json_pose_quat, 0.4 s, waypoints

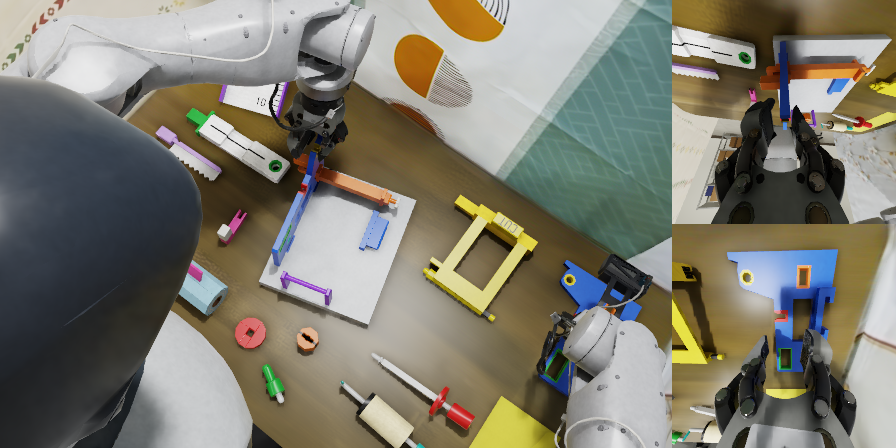R 490 -426 53, 35 -2 -94, -4 -100 1, 46. L 480 84 148, -26 -3 -97, 21 -98 -3, 21. Camera 113 -203 1105, 28 19 -94, 55 -83 0
{"right": {"position": [0.490, -0.426, 0.053], "rotation": [0.007, 0.984, -0.018, 0.180], "gripper": 0.046}, "left": {"position": [0.480, 0.084, 0.148], "rotation": [0.001, 0.986, 0.105, -0.130], "gripper": 0.021}}

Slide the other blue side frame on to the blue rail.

{"right": {"position": [0.504, -0.426, 0.014], "rotation": [0.007, 0.984, -0.017, 0.176]}, "left": {"position": [0.480, 0.083, 0.149], "rotation": [0.002, 0.986, 0.104, -0.130]}}
